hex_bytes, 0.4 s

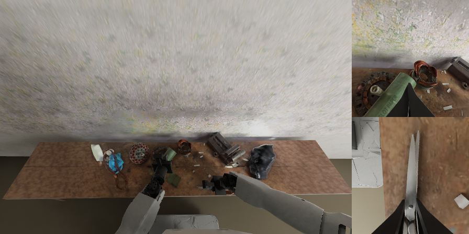R 233 950 156, -26 97 -1, 0 1 100, 16. L -53 765 293, 21 35 91, 96 -23 -13, 0. Base. Camera 968, 0 80 61, 100 0 0

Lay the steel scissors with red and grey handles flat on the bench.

7EF82883F80D81380CFFF804802800800800800FFF800800800
